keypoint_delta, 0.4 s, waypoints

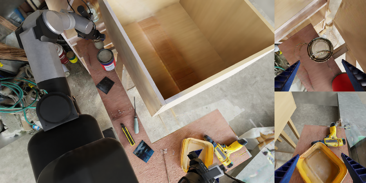R 337 776 -104, 68 57 46, 57 -2 -82, 103. L -284 879 633, 3 93 37, 100 0 -8, 103. Camera 985, 0 96 29, 100 0 0

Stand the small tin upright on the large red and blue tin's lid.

L500561525499500501499501501
